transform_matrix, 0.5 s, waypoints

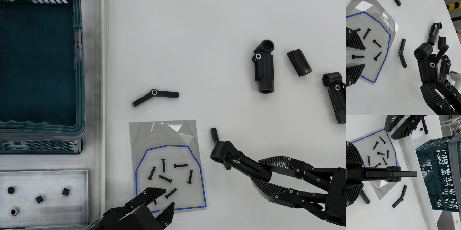R 396 -160 100, 38 74 -55, 88 -47 -3, 30. L 359 14 57, 44 -70 -56, -84 -54 0, 21. Camera 295 193 846, 26 -25 -93, -6 -97 24
right matrix: 0.283 0.880 0.381 0.396 0.471 -0.473 0.744 -0.160 0.836 -0.031 -0.548 0.100; gripper: 0.030
left matrix: 0.303 -0.844 0.443 0.359 -0.477 -0.537 -0.696 0.014 0.825 0.000 -0.565 0.057; gripper: 0.021

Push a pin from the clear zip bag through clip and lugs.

right matrix: 0.284 0.880 0.381 0.397 0.469 -0.474 0.745 -0.160 0.837 -0.033 -0.547 0.100; gripper: 0.000
left matrix: 0.305 -0.847 0.435 0.368 -0.478 -0.532 -0.699 -0.002 0.824 0.005 -0.567 0.027
